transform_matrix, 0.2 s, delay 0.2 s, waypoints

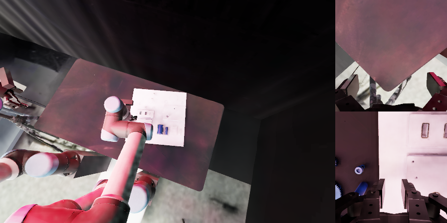R 360 -38 84, 0 1 -100, 21 -98 -1, 22. L 271 440 298, 0 0 -100, -67 -75 0, 85. Camera 216 -334 976, 29 9 -95, 30 -96 0
right matrix: 0.977 0.213 -0.004 0.360 0.213 -0.977 0.006 -0.038 -0.003 -0.007 -1.000 0.084; gripper: 0.022
left matrix: 0.746 -0.666 0.001 0.271 -0.666 -0.746 0.003 0.440 -0.001 -0.003 -1.000 0.298; gripper: 0.085

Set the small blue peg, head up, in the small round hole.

right matrix: 0.978 0.207 -0.006 0.356 0.207 -0.978 0.003 0.021 -0.006 -0.004 -1.000 0.059
left matrix: 0.746 -0.666 0.001 0.271 -0.666 -0.746 0.003 0.440 -0.002 -0.003 -1.000 0.298
